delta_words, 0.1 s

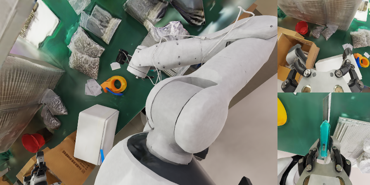R -128 697 55, -19 98 6, 41 2 91, 28. L -549 384 -395, -75 54 37, 45 1 89, 120. Camera 749, -20 97 -16, 98 20 0

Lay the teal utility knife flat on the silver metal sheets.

R right 30 up 4 away 14 cw 3 close 28
